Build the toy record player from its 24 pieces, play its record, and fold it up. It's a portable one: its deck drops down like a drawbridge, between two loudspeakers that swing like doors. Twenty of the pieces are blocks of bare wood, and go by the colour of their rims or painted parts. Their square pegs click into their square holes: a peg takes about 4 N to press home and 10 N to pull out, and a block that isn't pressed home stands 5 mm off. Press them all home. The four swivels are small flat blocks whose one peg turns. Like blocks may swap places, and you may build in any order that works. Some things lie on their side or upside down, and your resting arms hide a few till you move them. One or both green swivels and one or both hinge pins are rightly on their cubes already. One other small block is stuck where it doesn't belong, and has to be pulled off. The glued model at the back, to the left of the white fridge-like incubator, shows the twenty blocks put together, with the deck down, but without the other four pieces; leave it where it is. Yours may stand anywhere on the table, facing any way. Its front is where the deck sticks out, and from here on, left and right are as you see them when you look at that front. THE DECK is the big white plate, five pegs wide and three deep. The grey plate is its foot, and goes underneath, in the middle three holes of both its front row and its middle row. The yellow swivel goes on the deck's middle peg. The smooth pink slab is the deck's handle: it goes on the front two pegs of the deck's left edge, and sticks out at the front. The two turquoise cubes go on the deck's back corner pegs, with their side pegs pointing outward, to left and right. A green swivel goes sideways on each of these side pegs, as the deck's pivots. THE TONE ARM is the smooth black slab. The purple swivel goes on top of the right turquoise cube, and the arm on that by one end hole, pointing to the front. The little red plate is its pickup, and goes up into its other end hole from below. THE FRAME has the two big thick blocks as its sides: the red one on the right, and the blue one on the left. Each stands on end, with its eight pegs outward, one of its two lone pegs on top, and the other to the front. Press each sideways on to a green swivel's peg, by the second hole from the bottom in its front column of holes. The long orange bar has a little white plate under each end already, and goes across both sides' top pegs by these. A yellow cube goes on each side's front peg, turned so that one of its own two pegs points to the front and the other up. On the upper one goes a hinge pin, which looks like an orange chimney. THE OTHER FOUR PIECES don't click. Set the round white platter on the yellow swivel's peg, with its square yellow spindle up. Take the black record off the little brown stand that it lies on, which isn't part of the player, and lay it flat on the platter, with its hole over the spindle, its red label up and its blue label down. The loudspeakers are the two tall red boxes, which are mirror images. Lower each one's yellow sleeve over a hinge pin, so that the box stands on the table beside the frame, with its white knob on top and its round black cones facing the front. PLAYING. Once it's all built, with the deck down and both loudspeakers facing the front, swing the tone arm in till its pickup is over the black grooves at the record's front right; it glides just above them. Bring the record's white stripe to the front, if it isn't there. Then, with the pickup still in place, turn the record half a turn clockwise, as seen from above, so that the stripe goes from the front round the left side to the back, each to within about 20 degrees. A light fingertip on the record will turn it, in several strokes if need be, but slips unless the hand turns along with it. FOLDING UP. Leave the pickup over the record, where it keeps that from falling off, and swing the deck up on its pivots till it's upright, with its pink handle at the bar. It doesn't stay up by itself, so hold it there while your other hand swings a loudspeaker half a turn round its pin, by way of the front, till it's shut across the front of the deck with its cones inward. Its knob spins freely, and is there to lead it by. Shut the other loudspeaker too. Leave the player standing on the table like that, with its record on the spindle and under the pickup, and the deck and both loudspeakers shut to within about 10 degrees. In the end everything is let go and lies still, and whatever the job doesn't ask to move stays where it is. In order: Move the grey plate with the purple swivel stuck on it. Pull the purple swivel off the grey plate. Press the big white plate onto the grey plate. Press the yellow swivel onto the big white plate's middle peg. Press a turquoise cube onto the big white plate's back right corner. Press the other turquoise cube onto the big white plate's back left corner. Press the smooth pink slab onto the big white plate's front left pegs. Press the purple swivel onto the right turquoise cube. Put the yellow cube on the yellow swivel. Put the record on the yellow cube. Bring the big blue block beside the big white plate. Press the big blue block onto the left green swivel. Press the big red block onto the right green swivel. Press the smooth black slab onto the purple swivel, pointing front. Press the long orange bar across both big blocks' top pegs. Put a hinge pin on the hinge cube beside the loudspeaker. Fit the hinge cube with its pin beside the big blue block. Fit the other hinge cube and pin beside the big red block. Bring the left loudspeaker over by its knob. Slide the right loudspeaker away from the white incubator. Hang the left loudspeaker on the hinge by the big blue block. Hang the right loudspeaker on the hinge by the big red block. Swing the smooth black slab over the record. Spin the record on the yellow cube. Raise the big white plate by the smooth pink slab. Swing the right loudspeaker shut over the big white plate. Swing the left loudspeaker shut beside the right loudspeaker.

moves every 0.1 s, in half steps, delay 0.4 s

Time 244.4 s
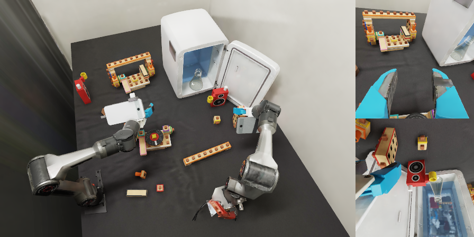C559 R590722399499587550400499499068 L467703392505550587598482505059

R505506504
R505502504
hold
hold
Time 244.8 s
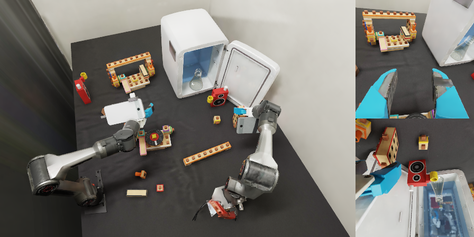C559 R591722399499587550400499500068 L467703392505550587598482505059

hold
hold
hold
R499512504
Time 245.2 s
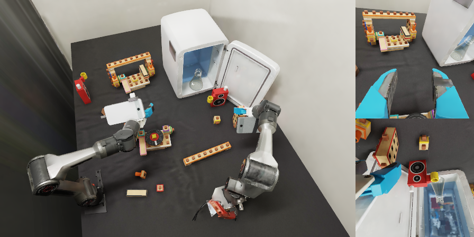C559 R591723400499587550400499500068 L467703392505550587598482505059

R497524507
R497534509
R495540509
R493538506
R492534505
R490528505498496499500
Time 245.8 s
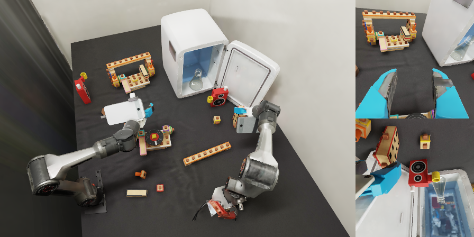C559 R592726401501586551400500501068 L467703392505550587598482505059

R490524505
R489516502
R490510498
R488508498
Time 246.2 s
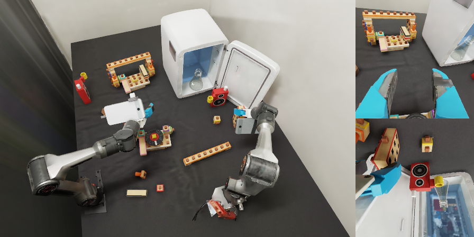C559 R593730402501586550400500502068 L467703392505550587598482505059

R486508497
R488508498
R488508498
R491506497
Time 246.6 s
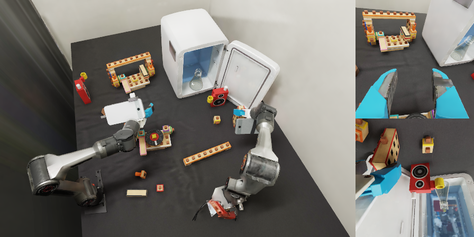C559 R593731403501586550400501501068 L467703392505550587598482505059

R493504497
R494502500
hold
hold
hold
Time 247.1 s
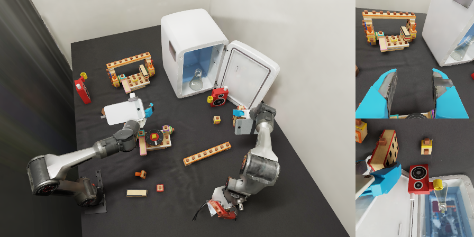C559 R592732402501587550400501500068 L467703392505550587598482505059

hold
R502498501502500501460
R502498501500500500460
R500500500500500500460
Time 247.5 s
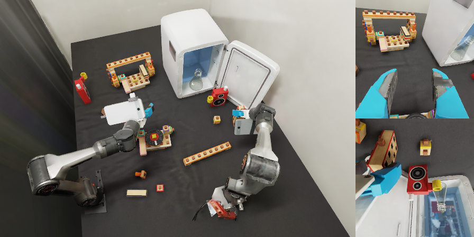C559 R592732402500587550400501499068 L467703392505550587598482505059

R501498498500500500460
R503498499500502500460
R503500499500500500460
hold
